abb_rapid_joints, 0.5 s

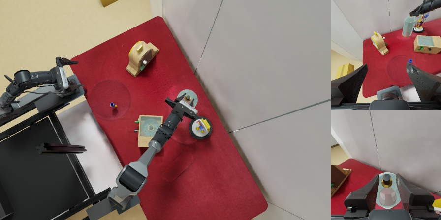R joints 28 112 -68 -2 -15 -1, 496 -56 203, 81 43 -40, 47 -88 0, 41. L joints 3 0 -28 -9 67 17, 100 272 265, 82 -12 -57, -23 -96 -13, 100. Camera 283 -223 1397, 8 14 -99, 88 -48 0
T_ROB_R: MoveAbsJ [27.9,111.6,-68.4,-1.7,-14.8,-1.3], vmax, fine, tool0;
T_ROB_R: g_MoveTo 40.6;
T_ROB_L: MoveAbsJ [2.9,0.5,-28.2,-8.9,67.0,17.0], vmax, fine, tool0;
T_ROB_L: g_MoveTo 99.8;

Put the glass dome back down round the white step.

T_ROB_R: MoveAbsJ [28.0,111.5,-68.4,-0.7,-14.8,-2.1], vmax, fine, tool0;
T_ROB_R: g_MoveTo 0.0;
